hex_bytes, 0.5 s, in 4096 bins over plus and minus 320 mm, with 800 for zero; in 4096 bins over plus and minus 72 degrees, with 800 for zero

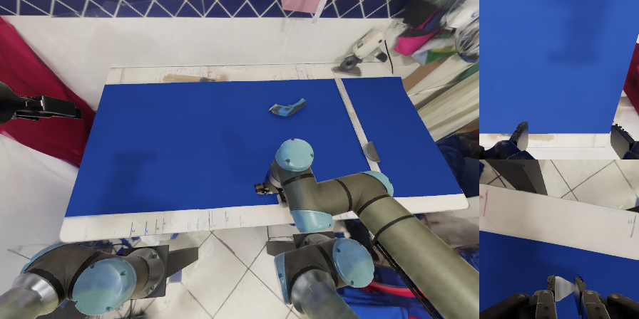R 136 657 168, 0 100 0, -97 0 -24, 23. L -403 352 262, -3 89 46, -100 0 -7, 88. Camera 763, 3 91 41, 100 -4 0

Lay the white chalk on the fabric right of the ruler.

5A14597E4800800800FF6800800800800800800000
